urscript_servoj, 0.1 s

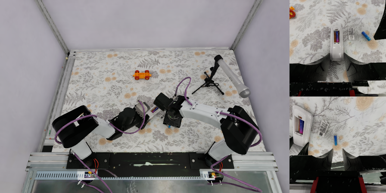R joints 49 88 54 -51 15 65, 176 -118 48, 26 -9 -96, -29 -96 1, 32. L joints -52 95 21 47 -2 -2, 234 17 19, 59 -68 -44, -75 -66 1, 46. Camera -179 -5 954, 50 3 -86, 0 -100 -3
servoj([0.8549, 1.5310, 0.9458, -0.8859, 0.2541, 1.1353]) # right
rq_move(158) # right
servoj([-0.9080, 1.6601, 0.3705, 0.8286, -0.0422, -0.0321]) # left
rq_move(116) # left

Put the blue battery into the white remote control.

servoj([0.8597, 1.5536, 0.9347, -0.8450, 0.2906, 1.1360]) # right
rq_move(159) # right
servoj([-0.9121, 1.6750, 0.3525, 0.7625, -0.0470, -0.0309]) # left
rq_move(252) # left
